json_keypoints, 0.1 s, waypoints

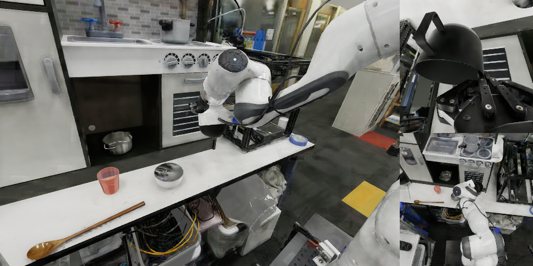R 633 57 280, 63 -30 -71, 41 91 -3, 5. Camera 91 537 585, 66 -58 -48, -63 -77 8
{"arm": {"points": [557.0, 93.9, 365.8, 628.0, 46.2, 280.6, 638.1, 68.8, 280.0]}}

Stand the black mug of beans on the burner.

{"arm": {"points": [534.2, 80.9, 455.0, 609.1, 38.9, 370.6, 616.2, 57.6, 370.0]}}
